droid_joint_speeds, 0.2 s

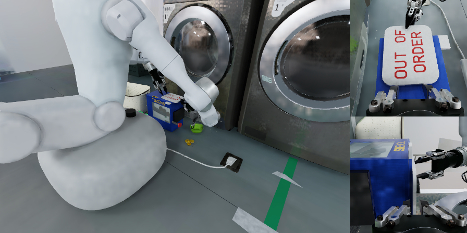R joints -32 52 -34 54 -74 37 56, 470 -65 246, 30 95 0, 1 0 100, 15. L joints 21 -47 23 -84 -5 21 66, 470 88 256, 1 -57 -82, -100 1 -2, 42. Camera -395 -740 728, 67 56 -49, 64 -77 0

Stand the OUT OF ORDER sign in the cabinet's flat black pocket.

[0.00, 0.01, 0.00, -0.01, 0.00, 0.00, 0.01, 1.00, -0.06, 0.20, 0.12, -0.41, 0.37, -0.15, -0.08, 0.52]
